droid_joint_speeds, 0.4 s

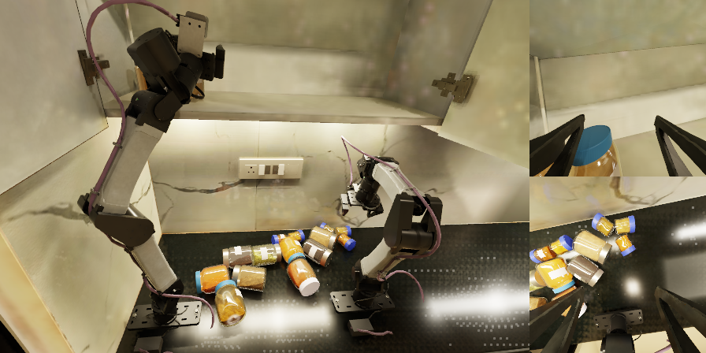R joints -11 68 70 -76 0 0, 224 -351 231, 25 -5 -97, -18 -98 0, 89. L joints -46 79 133 -23 -30 29, 232 188 762, 87 -19 45, -12 -98 -18, 89. Camera -455 107 758, 87 -13 -47, -11 -99 6

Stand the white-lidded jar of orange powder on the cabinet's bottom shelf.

[-0.27, 0.04, 0.04, 0.02, 0.00, 0.02, 0.00, -0.86, -0.02, -0.06, -0.48, 0.08, 0.39, 0.00]
